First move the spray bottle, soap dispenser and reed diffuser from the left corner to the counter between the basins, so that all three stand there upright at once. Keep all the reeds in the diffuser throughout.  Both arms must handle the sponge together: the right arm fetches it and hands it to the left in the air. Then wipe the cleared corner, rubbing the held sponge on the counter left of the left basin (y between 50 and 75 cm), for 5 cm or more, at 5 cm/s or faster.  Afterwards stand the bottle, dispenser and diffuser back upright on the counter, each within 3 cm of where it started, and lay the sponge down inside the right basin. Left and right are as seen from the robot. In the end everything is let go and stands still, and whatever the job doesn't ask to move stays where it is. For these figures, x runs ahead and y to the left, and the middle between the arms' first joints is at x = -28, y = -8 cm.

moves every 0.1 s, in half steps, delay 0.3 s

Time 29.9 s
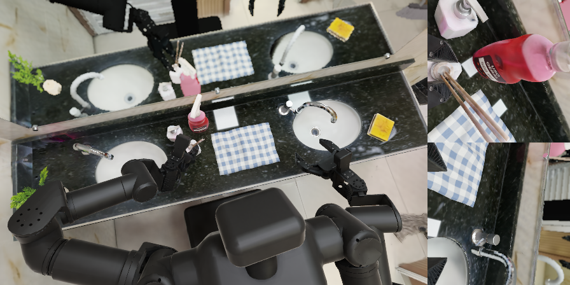C577 R589721298463556574589499546108e610679166 L478736301525576560592500461027e398643227

L501502496
L501502496
L501502496
L501502496
L501502496
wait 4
R526506504498508500500 L500502498498500501517
R552510506496516499500 L500502500498500501517
R592518512493528496500e517498508 L499498504502500500514
R619524517491538496500e527500517 L499496506502498500506
R636528514489540495500 L493480488
R640526517490542498500 L489460470
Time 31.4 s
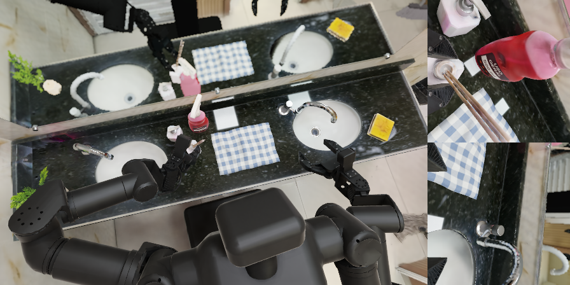C577 R596723299469558575592500538108e610681167 L479736300525577559592500460039e398643227

R643522522492544498500 L494444464502506500505
R640522524492542500500e534536556 L505440462502512499505
R640520524492542500500e540532563 L540450473502528499515
R643524520490542500500 L567464485502540500513
R636522523491542502500 L591472491502552500524
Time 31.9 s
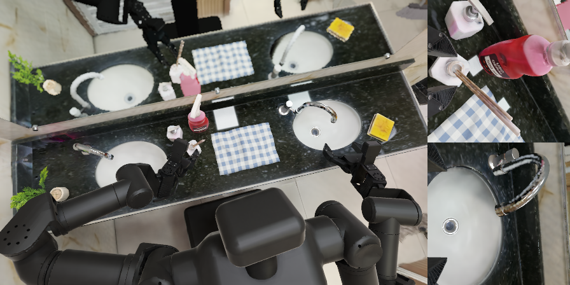C577 R630731303499566575600500502108e614689176 L477729294527577558591500458045e396641221

R638520525493544504500 L603472490502558500518
R632518526495542505500 L605472490504560501527
R626518524494540507500e539508584 L607472491504560501520
R594514521497530505500e539492559 L601476490502558500527
R571512511495520503500 L599476491502556500518
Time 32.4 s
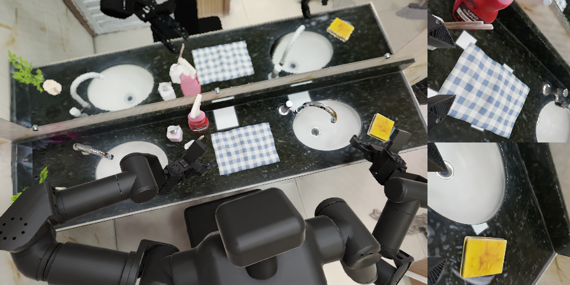C577 R666738306525574563593499463108e622698195 L498721288549577541565499424072e400634229

R532510506497510503500 L575482496502542500518
R509502506 L556484499504530501511
Re508490492 L527492500502514500506
Re509488488 L510496502
R501502494
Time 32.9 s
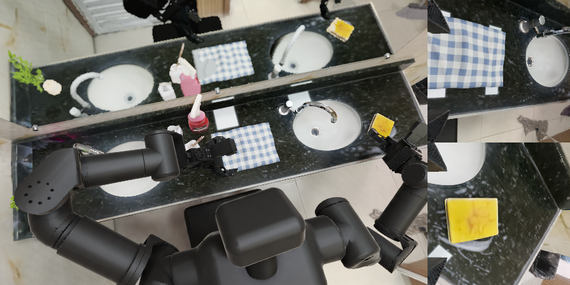C577 R685741309535577554584500446108e628698208 L521716285562577515524499403103e412626248

hold
hold
hold
hold
hold
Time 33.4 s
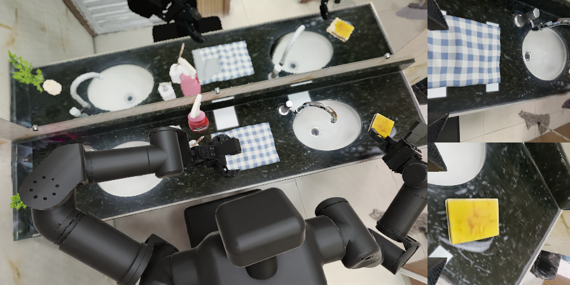C577 R685741309535577554584500446108e629697207 L523715285563577513521500402107e414625250

hold
hold
R509514504500494498500
R519528507500488498500
R527550509498490500500
R531562518496492501500
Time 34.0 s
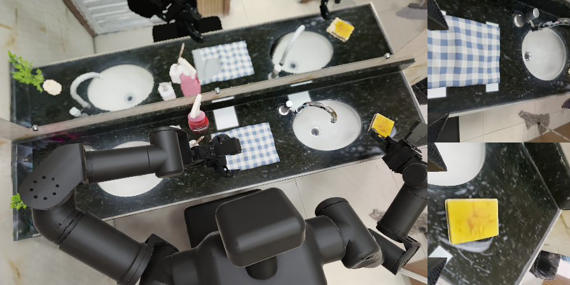C577 R685741310534576555584501446108e630696207 L523715285563577513521500402107e415625250

R523560524496494501500
R516552527
R510542525
R507534520
R505518512500500500460
